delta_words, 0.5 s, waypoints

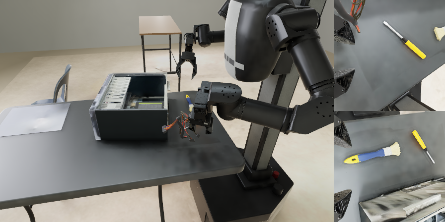R 115 586 1270, -12 82 -56, -99 -4 14, 73. L 149 616 778, 12 88 45, 96 2 -29, 43. Camera 709, 0 55 84, 100 0 0

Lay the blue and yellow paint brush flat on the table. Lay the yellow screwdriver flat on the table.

R right 9 down 9 near 19 tipaway 1 ccw 3 tipright 1 close 6 L right 5 down 1 away 35 tipnear 2 cw 7 tipleft 1 close 1
